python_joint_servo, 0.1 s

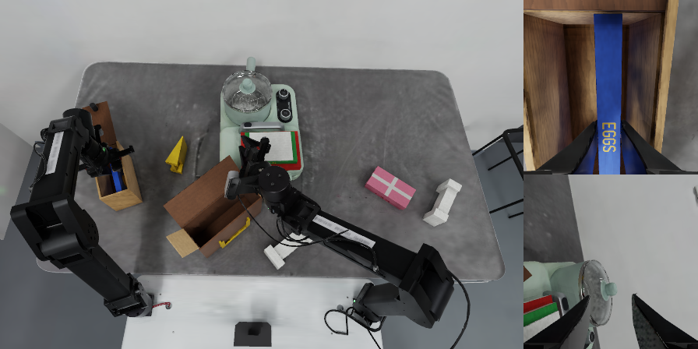R joints 50 89 60 18 21 -67, 366 35 268, 86 45 -23, 34 -19 92, 30. L joints 18 107 88 -65 4 -5, 355 411 99, 7 -3 -100, 39 -92 6, 15. Camera 4 11 941, 39 -3 -92, 2 -100 4
right.servo_j([0.881, 1.555, 1.043, 0.323, 0.361, -1.163])
right.gripper.move(0.030)
left.servo_j([0.314, 1.876, 1.541, -1.141, 0.078, -0.085])
left.gripper.move(0.015)

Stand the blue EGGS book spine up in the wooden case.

right.servo_j([0.861, 1.521, 1.021, 0.309, 0.333, -1.175])
right.gripper.move(0.018)
left.servo_j([0.315, 1.879, 1.538, -1.121, 0.082, -0.084])
left.gripper.move(0.027)
